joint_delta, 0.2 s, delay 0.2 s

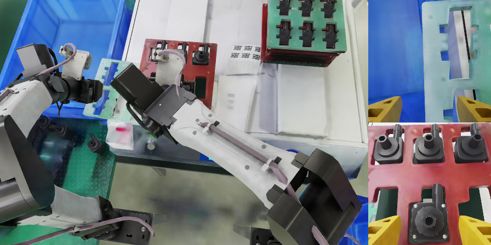R joints 55 110 89 -38 36 46, 343 101 313, 71 0 -71, 0 -100 0, 53. L joints 27 97 56 -22 16 29, 362 363 223, 52 -4 -86, -11 -99 -1, 50. Camera 54 6 880, 32 9 -94, 13 -99 -6

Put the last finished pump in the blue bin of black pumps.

R494515486525492492499 L496519477522495492499
